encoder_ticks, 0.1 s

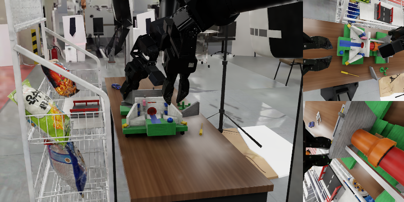R joints 92 -159 -55 -89 15 53 68, 534 -213 77, 29 -44 -85, 86 50 3, 9. L joints -84 57 -95 -108 35 38 -50, 438 151 162, -1 -42 -91, -100 2 0, 19. Camera 698 1046 438, -20 -94 -29, -98 21 0
3096,243,1419,1034,2218,2653,2821,9,1088,2698,965,815,2446,2486,1476,19

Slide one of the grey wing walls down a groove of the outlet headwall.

3104,239,1418,1044,2217,2651,2817,0,1088,2698,965,815,2446,2486,1476,19
